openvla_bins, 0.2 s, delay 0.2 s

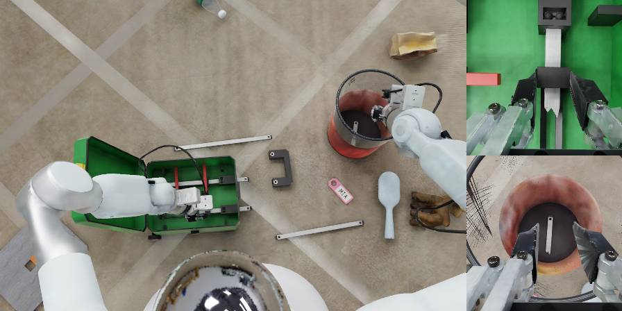R 421 -132 1214, 7 -26 96, 99 13 -4, 31. L -85 184 1405, 41 25 88, 7 95 -30, 28. Camera 1425, 0 -30 -95

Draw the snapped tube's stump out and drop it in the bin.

105 150 111 127 121 104 87 128 128 128 128 128 128 42
